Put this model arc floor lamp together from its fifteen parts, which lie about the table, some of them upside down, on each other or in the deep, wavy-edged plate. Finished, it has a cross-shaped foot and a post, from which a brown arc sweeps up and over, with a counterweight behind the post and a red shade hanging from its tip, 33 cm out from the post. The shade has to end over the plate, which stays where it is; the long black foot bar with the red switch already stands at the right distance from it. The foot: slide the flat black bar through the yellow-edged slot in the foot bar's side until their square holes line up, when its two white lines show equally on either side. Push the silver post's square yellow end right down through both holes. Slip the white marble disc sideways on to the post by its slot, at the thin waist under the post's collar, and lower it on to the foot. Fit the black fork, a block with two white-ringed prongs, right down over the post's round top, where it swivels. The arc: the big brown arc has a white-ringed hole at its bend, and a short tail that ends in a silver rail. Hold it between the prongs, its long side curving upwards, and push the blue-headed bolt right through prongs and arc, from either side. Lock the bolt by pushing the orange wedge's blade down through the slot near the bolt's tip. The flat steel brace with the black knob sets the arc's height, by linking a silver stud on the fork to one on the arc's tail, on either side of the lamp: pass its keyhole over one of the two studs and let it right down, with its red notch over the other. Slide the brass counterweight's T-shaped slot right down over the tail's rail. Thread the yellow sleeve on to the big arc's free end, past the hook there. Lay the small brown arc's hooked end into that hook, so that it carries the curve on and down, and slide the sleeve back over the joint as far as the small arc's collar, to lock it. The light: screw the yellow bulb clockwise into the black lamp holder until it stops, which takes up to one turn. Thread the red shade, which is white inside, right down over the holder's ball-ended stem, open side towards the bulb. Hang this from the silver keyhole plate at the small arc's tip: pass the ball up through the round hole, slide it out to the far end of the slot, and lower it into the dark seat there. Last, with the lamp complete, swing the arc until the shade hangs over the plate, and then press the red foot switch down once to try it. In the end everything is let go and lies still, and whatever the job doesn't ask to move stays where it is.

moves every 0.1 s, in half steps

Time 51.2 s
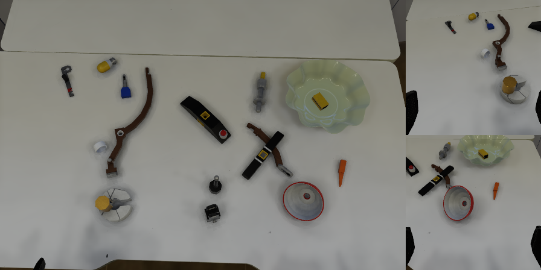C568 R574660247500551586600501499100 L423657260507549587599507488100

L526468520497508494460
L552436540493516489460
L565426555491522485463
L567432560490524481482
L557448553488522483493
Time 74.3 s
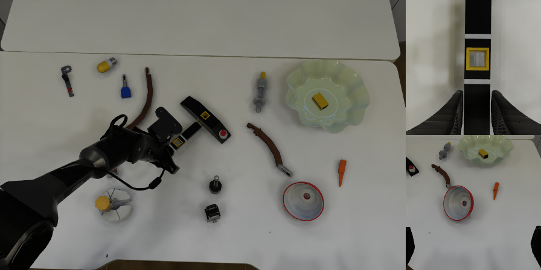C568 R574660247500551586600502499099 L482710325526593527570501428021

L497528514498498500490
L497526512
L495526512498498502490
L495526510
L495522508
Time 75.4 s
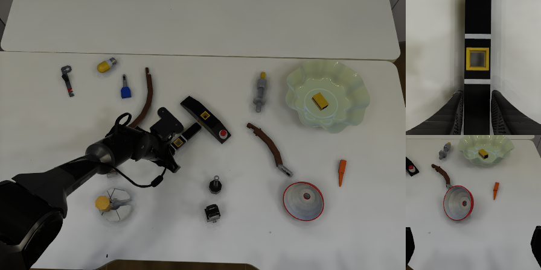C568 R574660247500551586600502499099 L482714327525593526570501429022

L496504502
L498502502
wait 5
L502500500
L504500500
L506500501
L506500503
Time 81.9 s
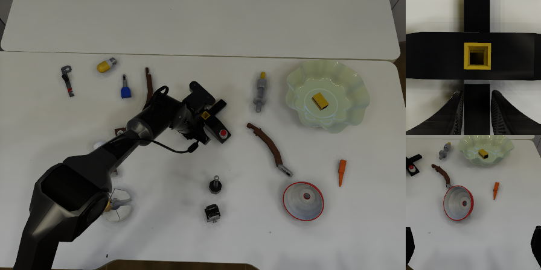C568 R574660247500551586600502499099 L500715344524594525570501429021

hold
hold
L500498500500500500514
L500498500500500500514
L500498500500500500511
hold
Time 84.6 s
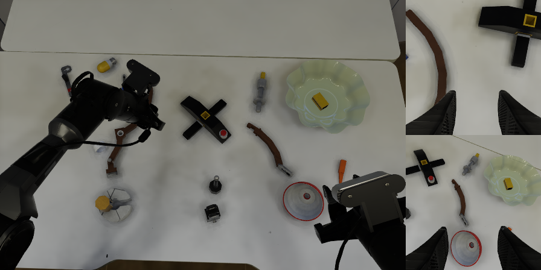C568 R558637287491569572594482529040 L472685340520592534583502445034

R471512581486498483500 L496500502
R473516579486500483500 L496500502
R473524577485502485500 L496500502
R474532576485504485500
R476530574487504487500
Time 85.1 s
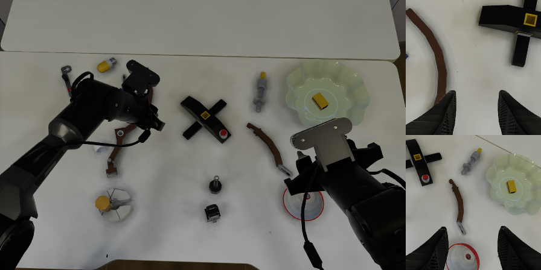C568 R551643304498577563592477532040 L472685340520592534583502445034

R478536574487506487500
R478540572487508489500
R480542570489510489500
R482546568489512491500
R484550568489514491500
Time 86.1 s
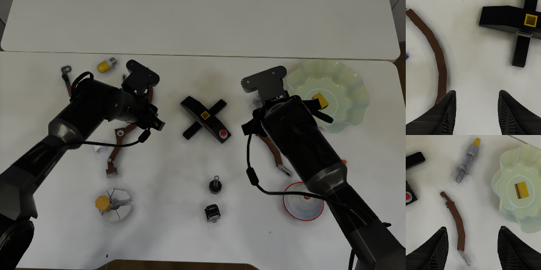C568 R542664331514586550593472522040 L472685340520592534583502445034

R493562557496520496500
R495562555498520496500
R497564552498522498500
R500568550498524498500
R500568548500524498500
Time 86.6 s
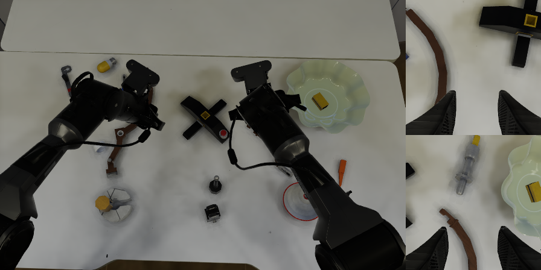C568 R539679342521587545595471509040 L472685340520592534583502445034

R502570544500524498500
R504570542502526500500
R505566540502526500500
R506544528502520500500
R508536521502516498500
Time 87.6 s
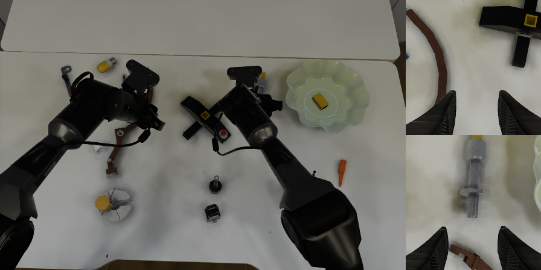C568 R538700352529586541596473489040 L472685340520592534583502445034

R509514509502508498500
R511512509502508498500
R511512509502508498500
R511512509502508498500
R513506507502506498500
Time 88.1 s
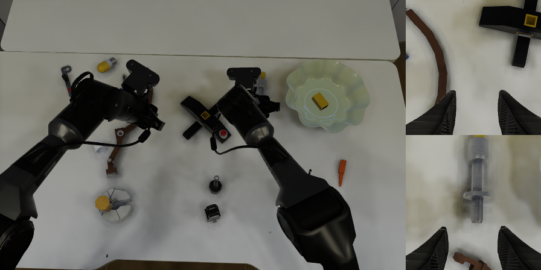C568 R537703353530586541595474485040 L472685340520592534583502445034

R512502503
R512498503
R512498503
R512498501
R512498501
R510498503
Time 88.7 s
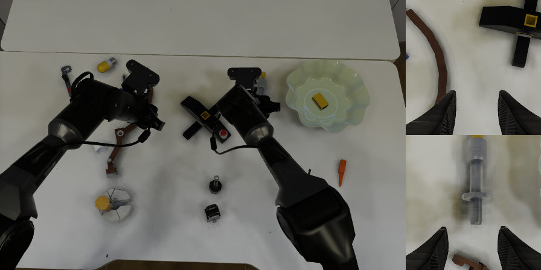C568 R538703353531586541595473484040 L472685340520592534583502445034

R508498501
R506500501
hold
hold
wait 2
R503514508
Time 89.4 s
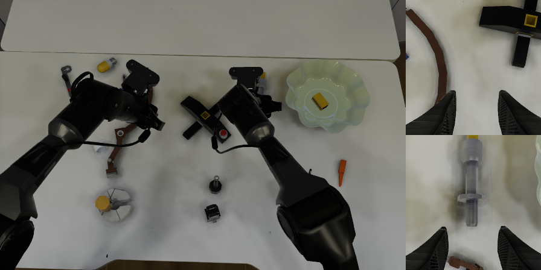C568 R539703354532586541595473483040 L472685340520592534583502445034

R507528513
R507528513
R509526513
R508520517
R506516518
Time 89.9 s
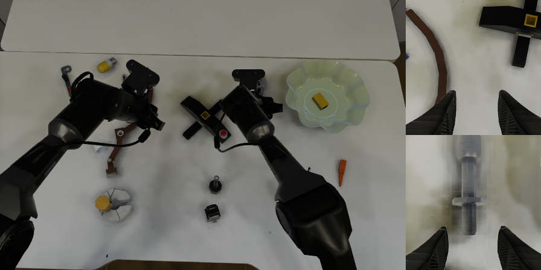C568 R541709355533586539594472482040 L472685340520592534583502445034

R504514518
R501512516504498502500
R501510514
R501512514
R503512514
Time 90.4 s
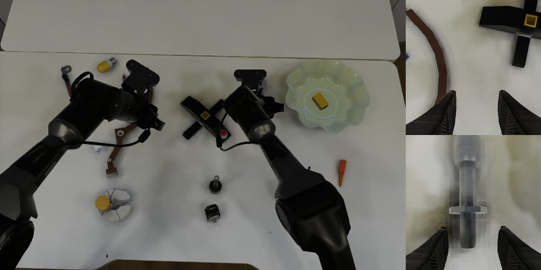C568 R543712357533586539594472482040 L472685340520592534583502445034

R501508512
R499504510
R495498508
R495498506
R495498506
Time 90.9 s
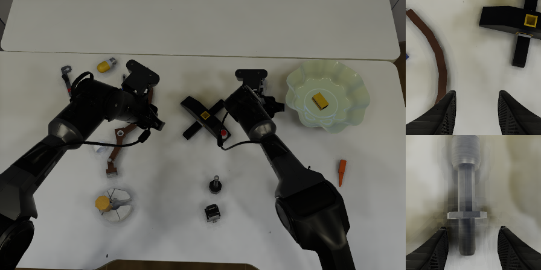C568 R543713358533586539594472481040 L472685340520592534583502445034

R496498504
R496500504
hold
hold
hold
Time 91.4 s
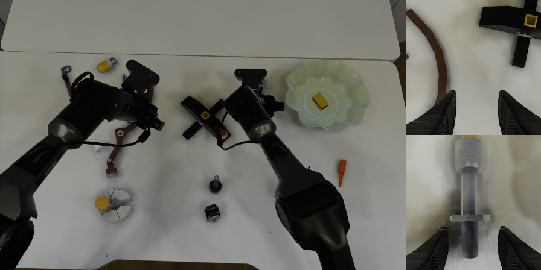C568 R543713358532586540595473482040 L472685340520592534583502445034

hold
R500500498498500502460
R500500498500500502460
R500500500500500502475
R500500498500500502487
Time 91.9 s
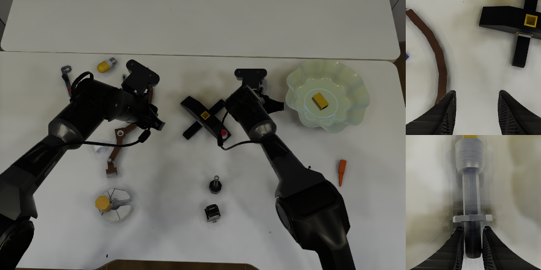C568 R543713359532586541595473482014 L472685340520592534583502445034

R500500498500500502487
R500500498500500502487
R500490498
R500480498
R500460496
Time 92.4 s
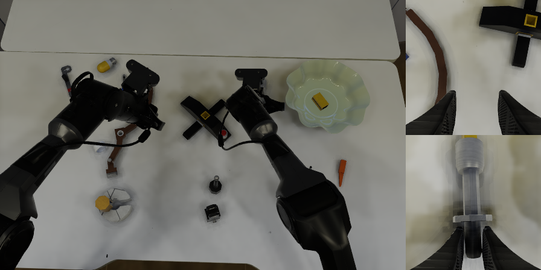C568 R543713359531586541595474483014 L472685340520592534583502445034

R500438496
R500442498
R500452502
R498466504
R498476504
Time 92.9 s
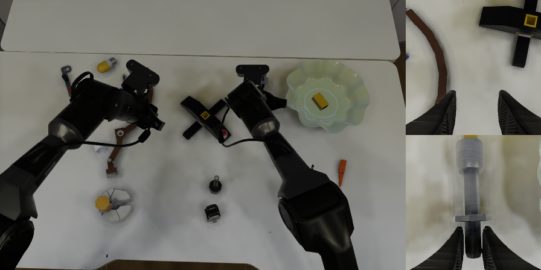C568 R543708358531586539595474483014 L472685340520592534583502445034

R498476504
R498478504
R498480504
R498486502
R498492500
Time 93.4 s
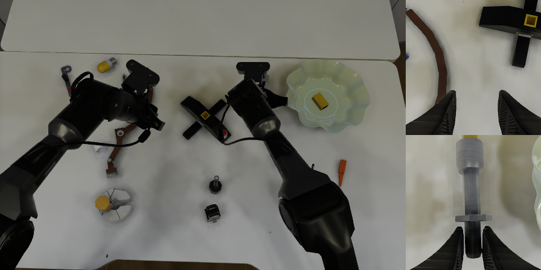C568 R543705358531586540595474482014 L472685340520592534583502445034

hold
hold
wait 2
R487498493499508514490
R475492486498516528490
R464488479497522540490
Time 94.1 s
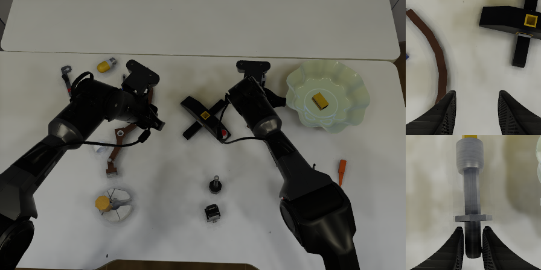C568 R540704357525588539596482479014 L472685340520592534583502445034

R462488477498526544490
R464488479498528546490
R462490481498528546490
R460488483496528547490
R459486486496528547490
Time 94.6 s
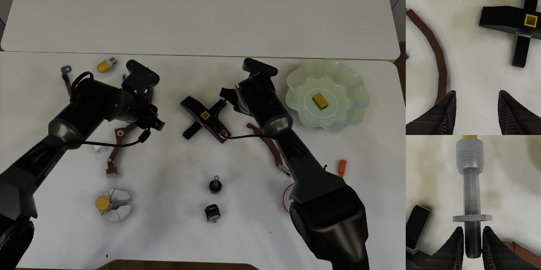C568 R532700352505594533592509461014 L472685340520592534583502445034

R461484485496528545490
R461484487496528545490
R459482488494528545490
R459480490494530545490
R461478491492530545490
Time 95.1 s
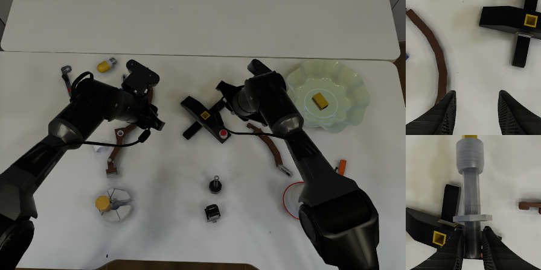C568 R523696348484594530576531443014 L472685340520592534583502445034

R461476493492530545490
R463476495492532543490
R465476495490532543490
R466474497490532543490
R468472499488532543490
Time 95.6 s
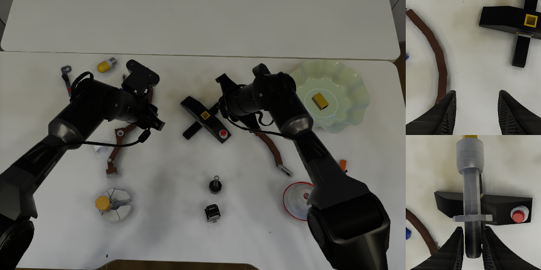C568 R516691346465589529552544427014 L472685340520592534583502445034

R470472501488532543490
R472472500486532543490
R474472502486532541490
R476470504486532541490
R478470506483534540490
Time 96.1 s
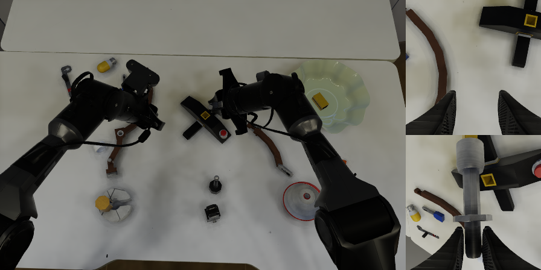C568 R509685345448580529523546414013 L472685340520592534583502445034

R481470508483534540490
R483472510482534542490
R485472511481532540490
R489472513479534540490
R491474513479534540490
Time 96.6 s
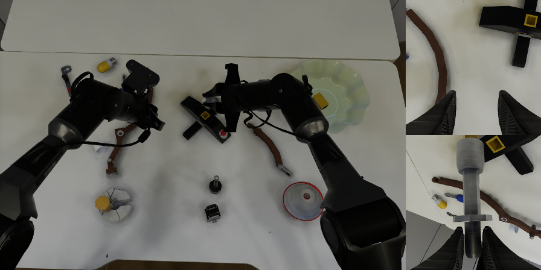C568 R505680346437571531496538407013 L472685340520592534583502445034

R495476514477534540490
R495476514477534540490
R499478516477534538490
R502478518475534538490
R504482518475534538490
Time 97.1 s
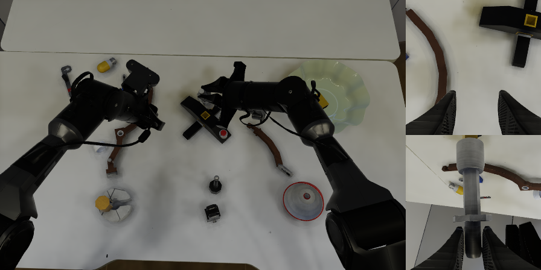C568 R503674348427558537467517407013 L472685340520592534583502445034

R506484518473534538490
R507500515479526530490
R507512513484518519490
R507518511489514513490
R507526509491510511490
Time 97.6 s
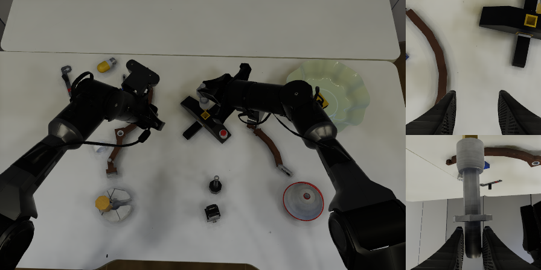C568 R503673350424551541454502411013 L472685340520592534583502445034

R507532509491510509490
R509534509493508507490
R509536509491510507490
R509532507493508507490
R506526505494506505490
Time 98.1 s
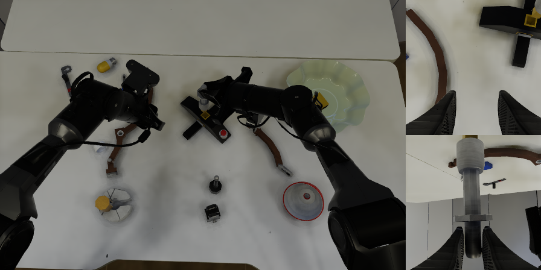C568 R504676350424549543450498413013 L472685340520592534583502445034

R506522505494504503490
R506520505494504503490
R506520505494504503490
R506520505494504503490
R505516506
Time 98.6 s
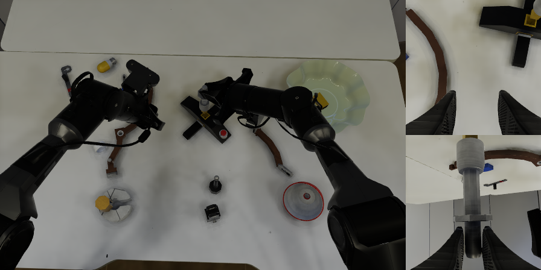C568 R504677351424549543449497414013 L472685340520592534583502445034

R502510504
R500504502
hold
hold
hold
R500506498
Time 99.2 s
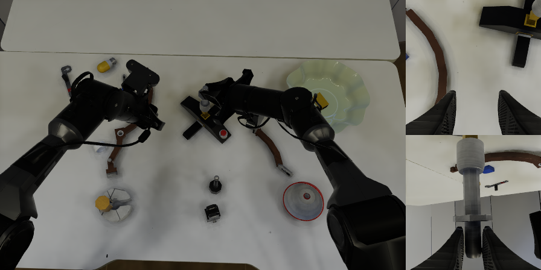C568 R505678351424549543449496414013 L472685340520592534583502445034

R502512496500500498490
R502514496
R500514496
R500512496502496498490
R498510496
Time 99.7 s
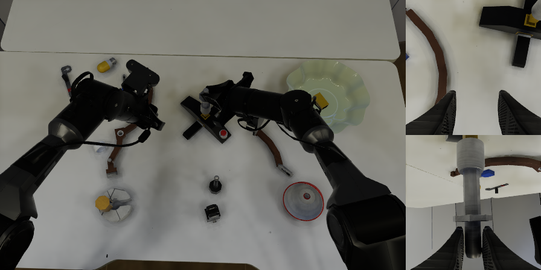C568 R505680351425550543448496415013 L472685340520592534583502445034

R498506496
R498502496
R498500496
hold
hold
hold
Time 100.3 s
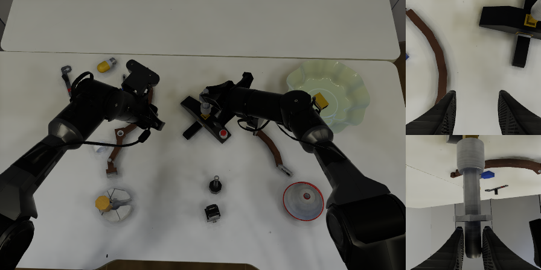C568 R505681351425550543449497414013 L472685340520592534583502445034

hold
hold
hold
hold
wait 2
R500504500500500500509
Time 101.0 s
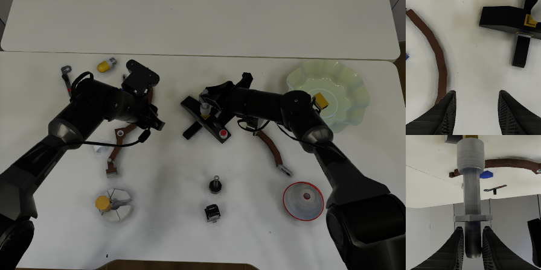C568 R505681350424550542449496414013 L472685340520592534583502445034

R500506502
R500508502
R500508502
R500508502
R502508502
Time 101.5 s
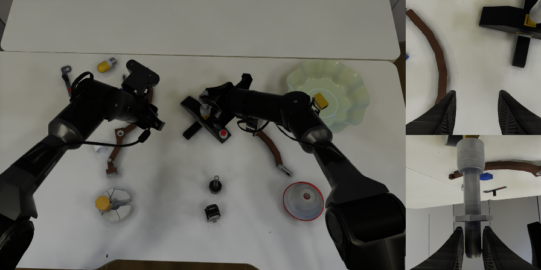C568 R505682350424550542450497414014 L472685340520592534583502445034

R502512502
R502518502
R500522502
R500524502
R500524502
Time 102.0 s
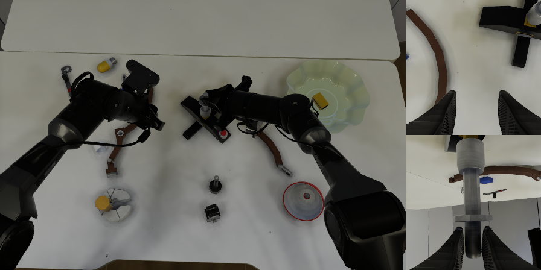C568 R505685350424550542450497413014 L472685340520592534583502445034

R500522502
R500516502
R500516502
R502518502
R502518502
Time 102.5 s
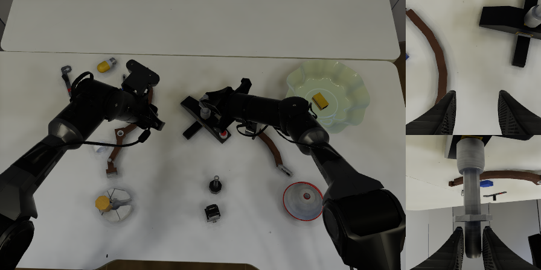C568 R505688350424549542450497413014 L472685340520592534583502445034

R500514502
R500508502
R500506502
R500506502
R500506502
R500506502
R500504502
R500504500
R500506500
R502504500
R502504500
R500504500
R500504500
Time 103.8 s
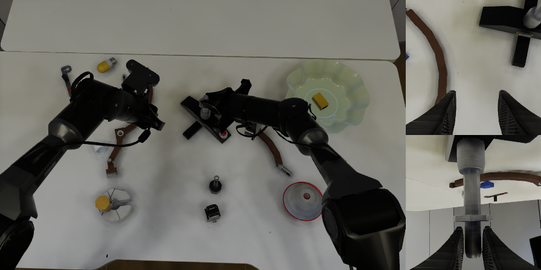C568 R505688351424549542450497414014 L472685340520592534583502445034

R502504500500502498514
R502504500502502498514
R500502500500500500508
hold
hold
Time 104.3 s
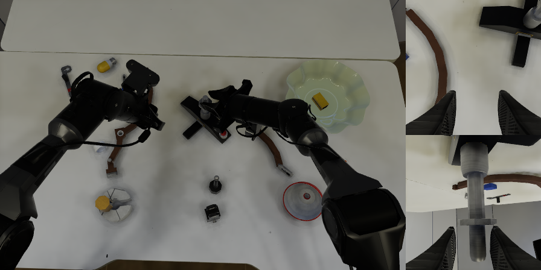C568 R506689351425550544448497415027 L472685340520592534583502445034

R498498496
R498498496
R498498496
R498498498
hold
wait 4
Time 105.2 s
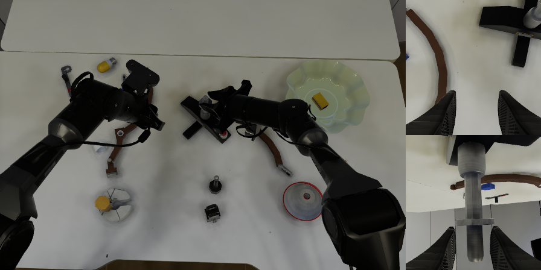C568 R505689351425550543449496414027 L472685340520592534583502445034

R519486488 L484504475496502502524
R540472474502498498500 L465508449492502505524
R557462465 L454510434493504507513
R556456469509496493500 L454512430493504507500
R546456474517492488500 L456514430493504507500
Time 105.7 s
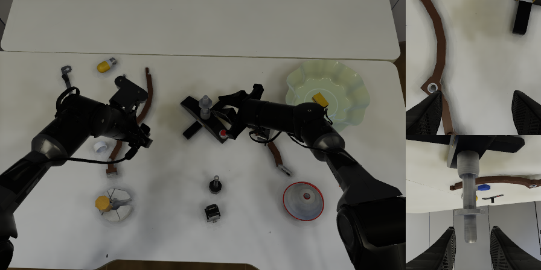C568 R513686345425551541450498413027 L465686329517594529583502444058

R538458477521490484500 L456516430493504507500
R525470484515492489500 L470512452494504505500
R523472486515492487500 L472512452494504505500
R525472484517490485500 L469514444494504505500
R530470479521490482500 L462520431492504505500
